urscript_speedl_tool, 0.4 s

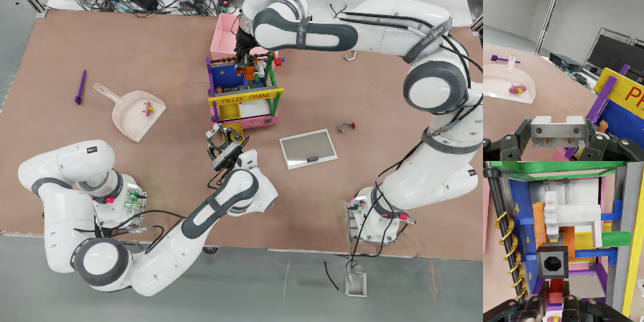R -10 786 642, -26 96 -5, 13 -2 -99, 16. L -96 899 419, -57 17 80, 70 -41 58, 60. Camera 1090, 1 95 32, 100 -1 0

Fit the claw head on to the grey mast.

speedl(in_tool([0.001, 0.001, 0.000, 0.00, 0.00, -0.01]), a=5) # right
rq_move(255) # right
speedl(in_tool([-0.046, 0.112, 0.006, -0.33, 0.15, 0.27]), a=5) # left
rq_move(192) # left
